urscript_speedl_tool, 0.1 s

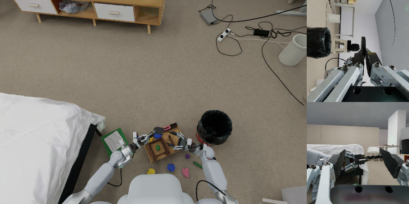R 76 1100 373, -88 -41 23, 26 0 97, 70. L -5 1124 422, 82 -18 55, -21 -98 -2, 7. Camera 1562, -1 87 50, 100 1 0

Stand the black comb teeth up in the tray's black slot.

speedl(in_tool([0.006, 0.000, -0.002, -0.02, 0.03, 0.03]), a=5) # right
rq_move(78) # right
speedl(in_tool([-0.009, 0.050, -0.030, -0.15, 0.16, -0.34]), a=5) # left
rq_move(255) # left
